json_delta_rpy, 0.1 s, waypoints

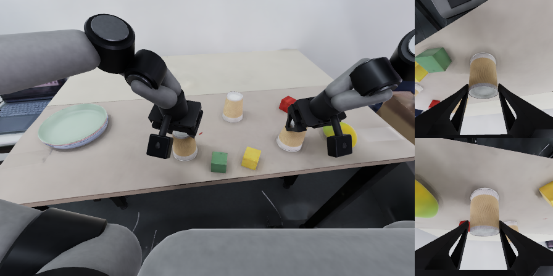R 433 -184 74, 41 10 -91, -25 97 -1, 58. L 405 125 78, 26 -6 -96, 25 97 1, 58. Base. Camera 65 61 406, 70 0 -72, 0 -100 0

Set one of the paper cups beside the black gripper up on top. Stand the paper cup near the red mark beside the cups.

{"right": {"position": {"x": 0.0, "y": 0.3, "z": -4.0}, "grip": 0.56}, "left": {"position": {"x": -2.0, "y": -2.0, "z": -6.0}, "rotation": {"roll": -0.7, "pitch": 0.5, "yaw": 0.1}, "grip": 0.56}, "base": {"forward": -0.2, "left": 0.1, "turn_left": 0.0}}
